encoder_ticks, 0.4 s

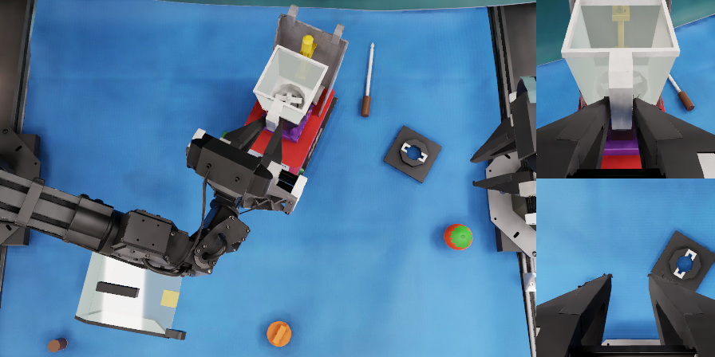R joints 7 -52 48 -3 64 5, -10 -267 225, 0 50 -87, 100 1 0, 24. L joints -20 20 12 76 72 -120, 54 -6 195, 87 -40 -28, -41 -91 2, 14. Camera -153 3 790, 22 -1 -97, 1 -100 1
2126,1454,2600,2014,2773,2110,24,1819,2273,2190,2909,2868,678,14

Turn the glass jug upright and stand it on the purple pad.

2126,1454,2600,2014,2773,2110,25,1818,2282,2194,2911,2866,666,0
